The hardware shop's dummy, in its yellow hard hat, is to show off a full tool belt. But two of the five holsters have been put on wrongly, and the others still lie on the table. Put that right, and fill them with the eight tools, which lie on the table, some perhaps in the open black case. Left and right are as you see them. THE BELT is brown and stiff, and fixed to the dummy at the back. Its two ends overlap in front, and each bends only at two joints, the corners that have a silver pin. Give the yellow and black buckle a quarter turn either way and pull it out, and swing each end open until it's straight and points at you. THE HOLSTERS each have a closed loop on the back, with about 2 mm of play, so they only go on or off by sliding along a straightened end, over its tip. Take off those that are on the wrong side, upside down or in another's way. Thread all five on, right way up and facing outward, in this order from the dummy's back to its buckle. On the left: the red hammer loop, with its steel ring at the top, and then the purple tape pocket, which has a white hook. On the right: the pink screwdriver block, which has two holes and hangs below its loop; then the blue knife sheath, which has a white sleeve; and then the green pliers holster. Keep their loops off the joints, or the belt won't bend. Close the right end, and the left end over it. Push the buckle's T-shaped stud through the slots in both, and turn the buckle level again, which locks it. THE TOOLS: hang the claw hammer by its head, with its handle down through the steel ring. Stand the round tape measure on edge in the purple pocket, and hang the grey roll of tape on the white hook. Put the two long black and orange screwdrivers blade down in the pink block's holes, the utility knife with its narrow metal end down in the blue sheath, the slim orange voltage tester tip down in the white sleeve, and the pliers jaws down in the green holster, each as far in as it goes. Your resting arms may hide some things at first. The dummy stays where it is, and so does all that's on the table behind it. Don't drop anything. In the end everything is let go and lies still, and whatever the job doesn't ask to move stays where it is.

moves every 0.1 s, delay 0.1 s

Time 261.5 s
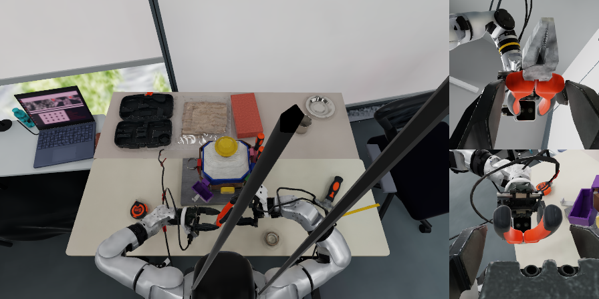C561 R507688305406533499512538592077e580682275 L502699300599494492510540591047e430681273

R496501498e497507504
R499499499
hold
hold
R500499500500499500460
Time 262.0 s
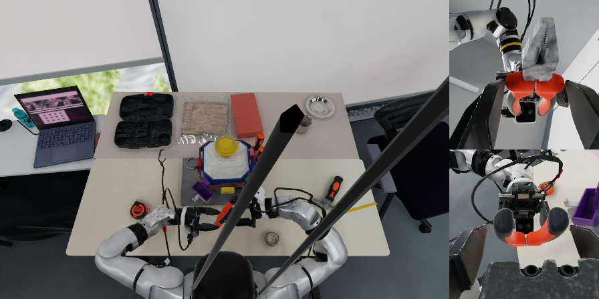C561 R505688305405532498511539591077e578684277 L502699300599494492510540591047e430681273

R500499499500499500460
R500499499500499501460
R500500499500500501460
R500500499500500501460
R500499500500500500460
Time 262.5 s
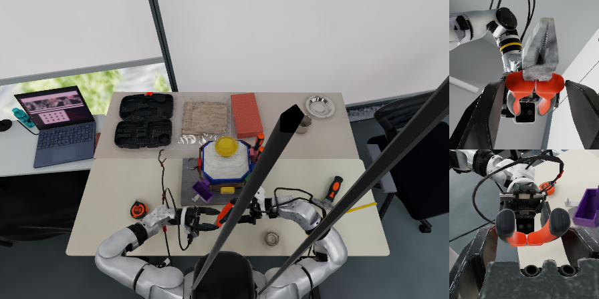C561 R505688305405532497511539591055e578684277 L502699300599494492510540591047e430681273

hold
hold
hold
hold
L500500500500500500516
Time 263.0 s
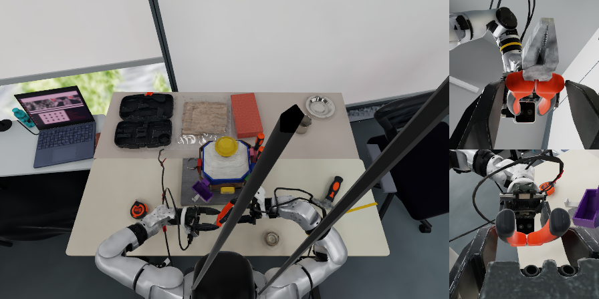C561 R505688305405532497511539592055e578684277 L502699301599494492510540591047e430681273

L500500500500500500516
L500500500500500500513
L500502501
L500502501
L500502501
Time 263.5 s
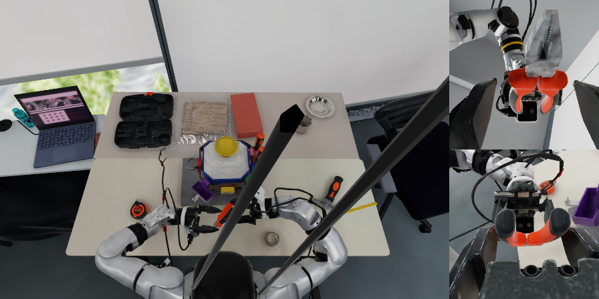C561 R506688304406533497511539591055e578684277 L502698300599493491511539591061e430680272

L500502501
L485503502
L470504504
L465503505
L471502506494494498500
L476503506488489496500
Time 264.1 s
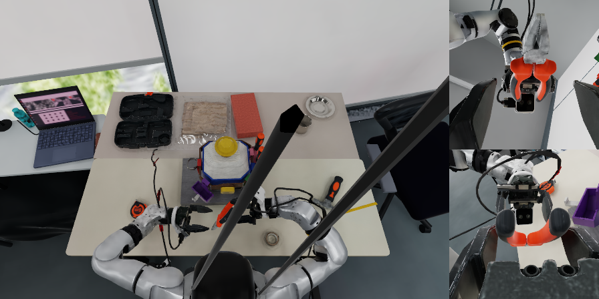C561 R506688305406533497511539591055e578684277 L493700301599494492510541591061e429679270

L481504506484486495521
L485505506483486495521
R507490508502505496490 L487504506484487495512
R514480517503509491490 L488504506484487496500
R516480517502510490490e498481507 L491504504487490497500
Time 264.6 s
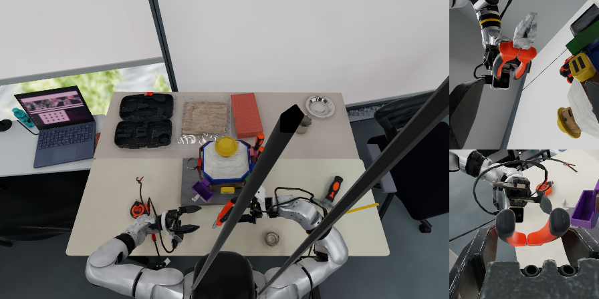C561 R507685306406535501514536592055e578682277 L486702304598488514496560580081e427678265

R518482519501511490490e496482508 L491505504487489497500
R521483521501513488490 L489506504486488497500
R517483519502511491490 L490505503488490497500
R520489520500512489490 L490505503487489497500
R523490524501514487490 L488507504485487497500
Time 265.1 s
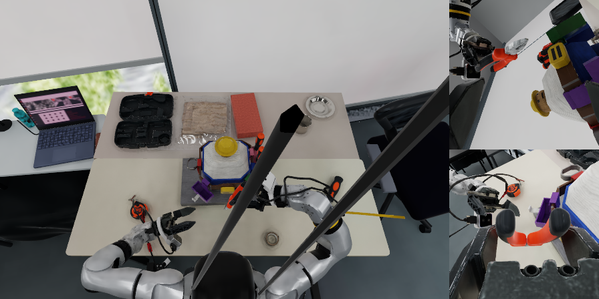C561 R513675314414548518533526591055e577671280 L482703306594487532487574567081e426676262

R519492521502512489490 L491506503488490498500
R522498524501514488490 L490506503488490497500
R523498526502515486490e494479500 L488507503486488497500
R528494532504518484490e492475500 L485509504482485496500
R530500533503519484490 L485509504482484496500
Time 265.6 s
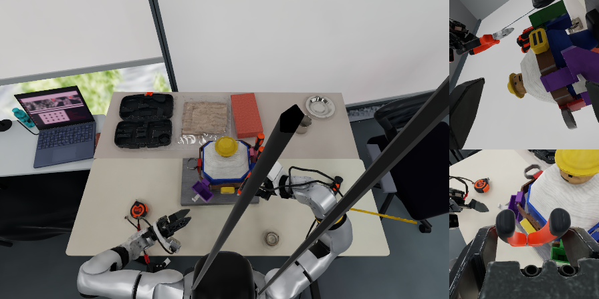C561 R521669323428560536552512585055e574663282 L477705308586491550481585549081e426673259

R522506524501514488490 L490507502487489497500
R516511517500510491490 L489507502487489497500
R513512514501508493490 L487509503485488497500
R510515512501506495490e503499495 L484511503482485496500
R505517508501503496490e505500493 L484511503482484496500
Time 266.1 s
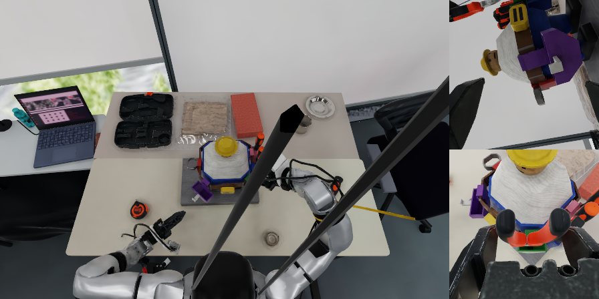C561 R528671332444567548566501575055e572658282 L471708310575499566478594526081e426670257

R501512503 L489508501487489497500
R498507502 L490508500488490497500
R501503502 L490509500488491497500
R502502502 L489509500488490498500
R502501502 L492507499491494499500
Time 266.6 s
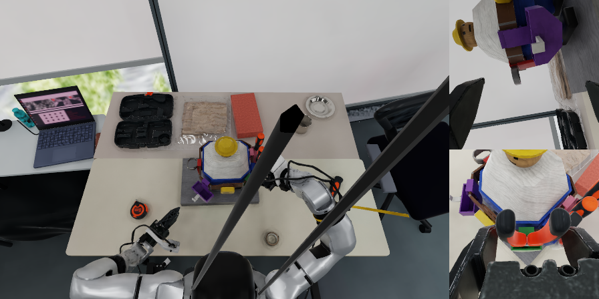C561 R528674333446568549567499575055e574658280 L467710312562508578481598506081e426667255

R502501502 L493506498492494499500
R502501502e501495496 L492507498491493498500
R501501502e501494495 L491507499490492498500
L491508499489492498500
R499502500 L494506498492495499500
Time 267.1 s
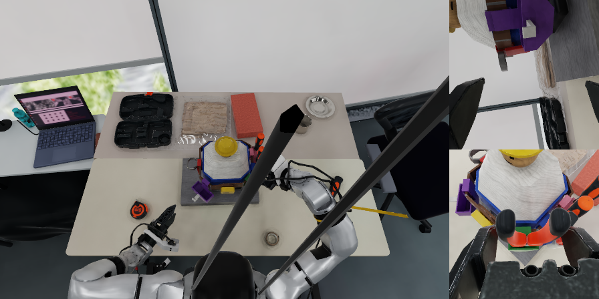C561 R529674333447568550567498574055e574657279 L463711313554515583483598493081e426665254

L497504498496497499500
L498503497
L498503497
L499503497
L499503497
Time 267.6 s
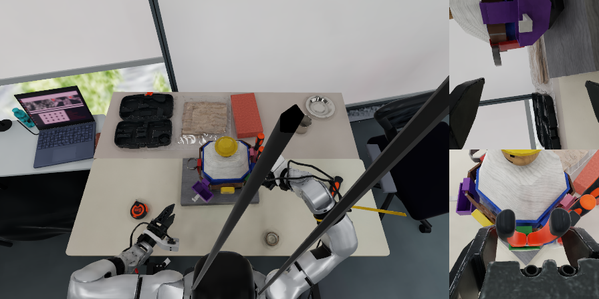C561 R529675333447569549567499574055e574657279 L462712313552518584485598489081e427664254

L499503498
L499502498
hold
hold
hold
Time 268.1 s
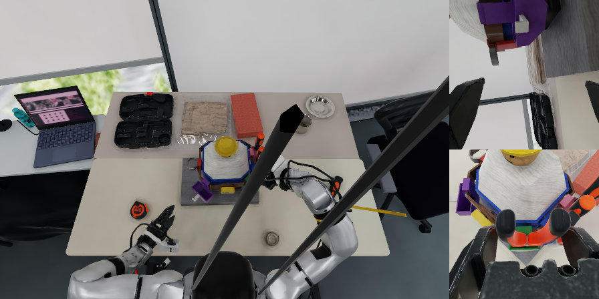C561 R529675333447569550567499574055e574657279 L462713312552519584485598487081e427664254

hold
L494503502494495499500
L489505503487490497500
L486507504483486496500
L487507504483485494500
L487507504483485494500
L486507504482485494500
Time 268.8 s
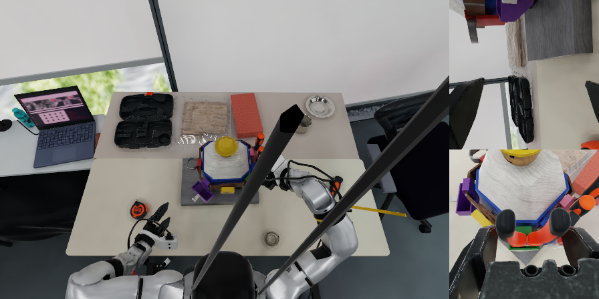C561 R529675333447569550567499574055e574657279 L457715313538533586492594467081e428660252

L486507504482485494500
L487507504482485494500
L487507504483484494500
L487506504483484494500
L486507503483484495500
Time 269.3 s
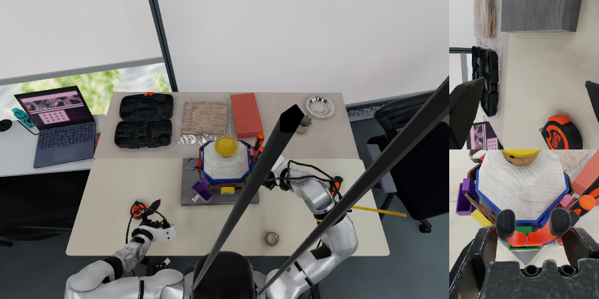C561 R529674333447569550567499574055e574657279 L450719314521553582510582444081e429657251

L485506503483485495500
L485507503483485495500
L484506504483484494500
L483506505483483495500
Re500496496 L484505505484484495500
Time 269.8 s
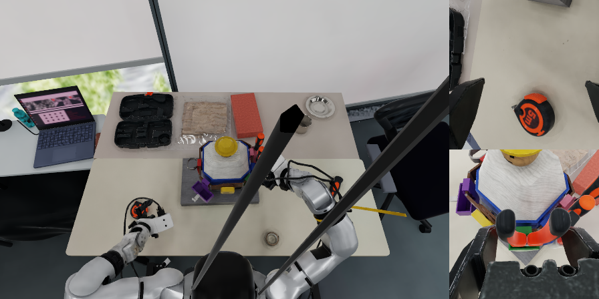C561 R529674333447569550567499574055e574657279 L444722315509573568531563429081e429657251

Re500496496 L483505505484484495500
L482504505484483495500
R499504499 L482504505484483495500
L482503505484483496500
L481502505485483496500
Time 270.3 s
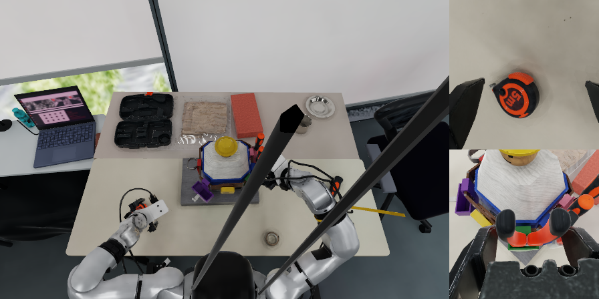C561 R529675333447569550568499574055e574656278 L437726315501588548552540425081e427662256

L481502506485483496500
L480502506485483497500
L480501506485483497500
L478500506486484498500
L480500505488486499500
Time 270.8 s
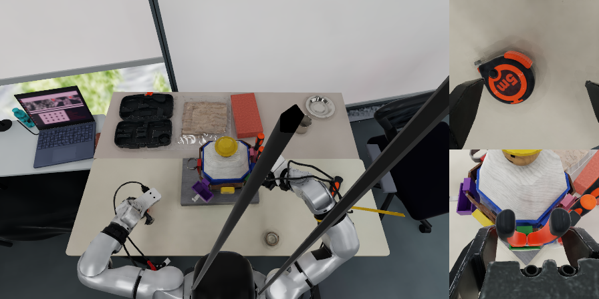C561 R529675333447569549567499574055e574656278 L431729316500597523571516432081e427668265

L483500504491488499500
L488498504495492500500
L491498504496493500500
L492498505496494499500
L491498506495493499500
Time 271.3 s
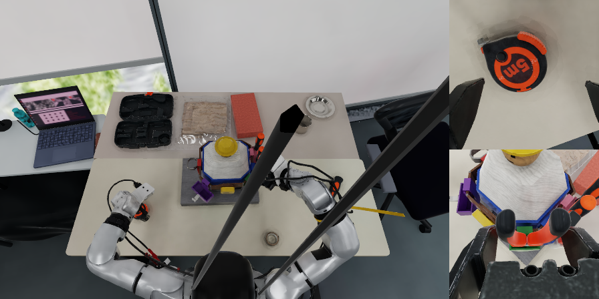C561 R529675333447569549567499574055e574656278 L426731316499600509581506441081e429671272

L490498506494492499500
L493498506496494500500
L494497504499496501500
L497496504
L500495505
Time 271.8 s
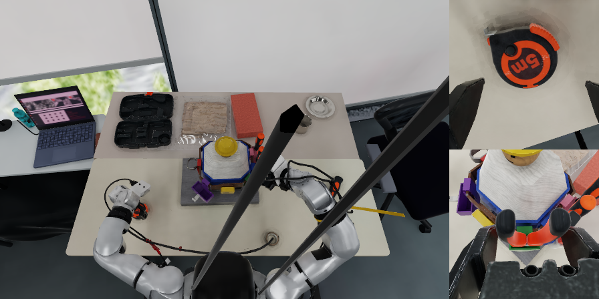C561 R529675333447569549567499574055e574656278 L424732316500600500585500448081e431673276

L500495506
L500495506
L499496505
L501498503
L501498503
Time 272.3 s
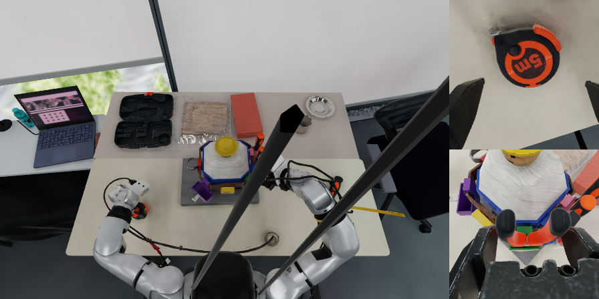C561 R529675333447569549567499574055e574656278 L423731317499600501586501448081e431673276

L501499502
hold
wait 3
R499501501
R498501502
R498501502
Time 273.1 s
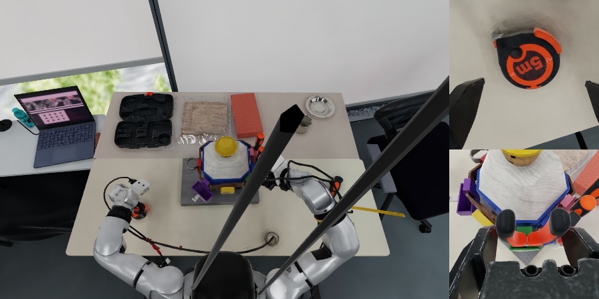C561 R529674333447568550567499574055e574656278 L423731317499600502585502448081e432673276

R499502501
R499506501
R499510501
R499514501
R499513501
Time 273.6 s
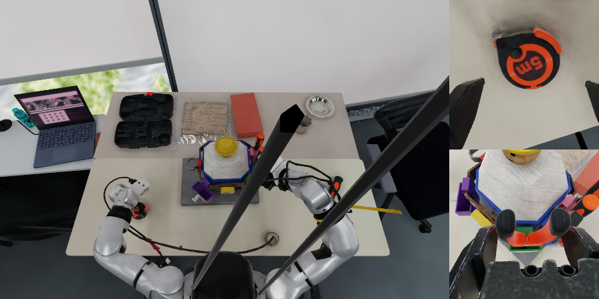C561 R528677333447569549567499574055e574657278 L423731317499600502585502448081e432673276

R499514501
R499516501
R499520501
R498521501
R498515501
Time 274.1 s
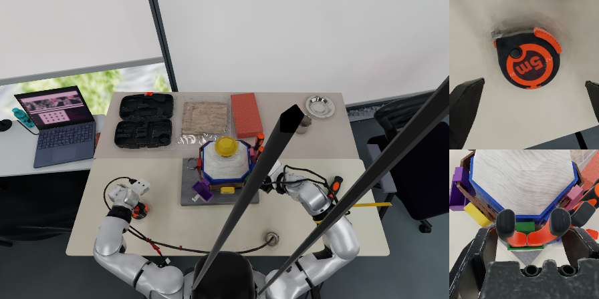C561 R528684334447569549567499574055e576659278 L423731317499600502585502448081e432673276

R498512501
R499511501
R500512501
R500509501
R500507501
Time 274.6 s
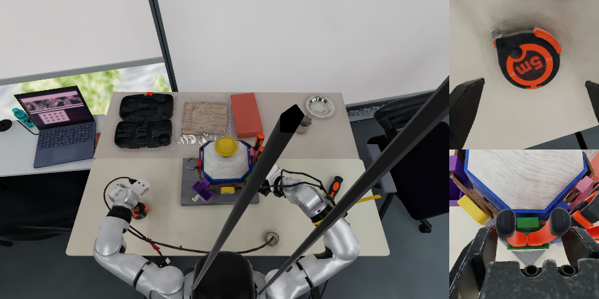C561 R527690334446569549567500574055e577662277 L423731317499600502585502448081e432673276

R501507501e502509501
R501508501e502509501
R500507501
R500502501503500499490
R500501501
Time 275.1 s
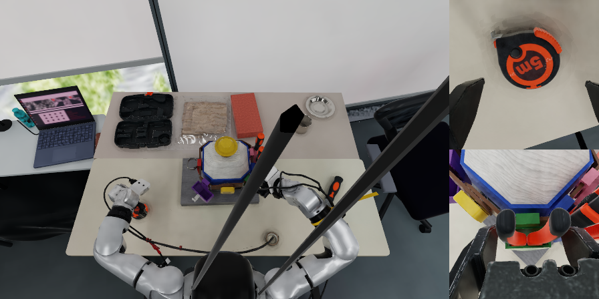C561 R527693334446569548567501574055e577664278 L423731317499600502585502448081e432673276

hold
hold
hold
hold
hold
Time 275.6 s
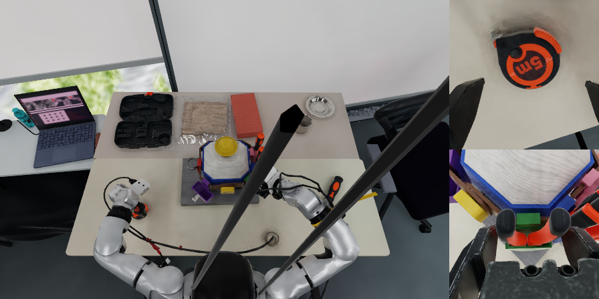C561 R527694334446568549567500574055e578665277 L423731317499600502585502448081e432673276

hold
hold
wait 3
L500512504
L500522507
L499522508500499500500
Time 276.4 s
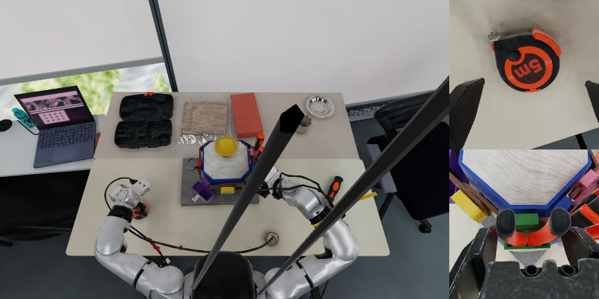C561 R527693334446568550567499574055e578665277 L424734318500600501585501447081e432674277

L497517506
L497514503
L497509501
L498503501
hold
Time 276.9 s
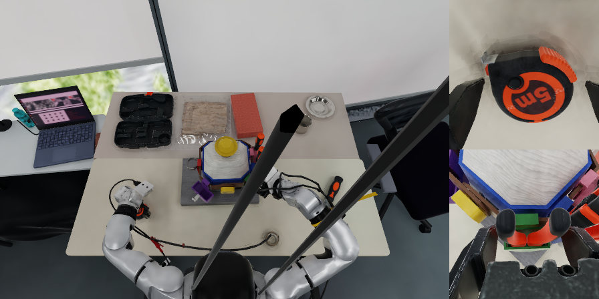C561 R527693334446568550567499574055e578665277 L424741319500600501586501448081e434679280

hold
L500500500500500500460
L500500500500500500460
L500500500500500500460
L500500500500500500460
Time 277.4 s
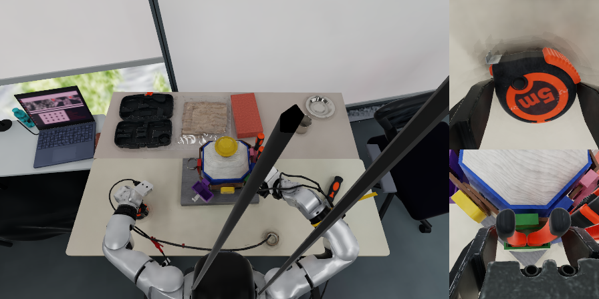C561 R527693334446568550567499574055e578665277 L424741319500600502586501448063e434679280

L500500500500500500460
L500500500500500500460
L500488500
L500476500
L501480499
